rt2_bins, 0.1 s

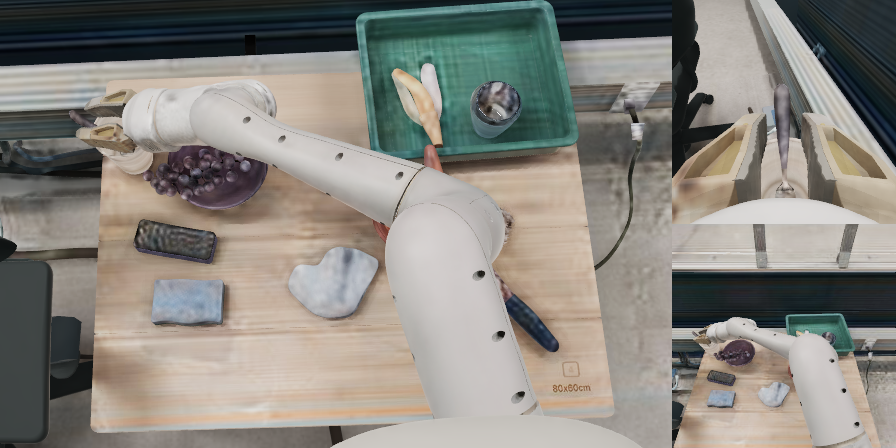R 765 363 128, 29 84 -47, 95 -32 0, 31. Camera 167 56 1322, 31 -4 -95, -12 -99 0

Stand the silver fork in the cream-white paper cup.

0 128 128 128 128 128 128 198
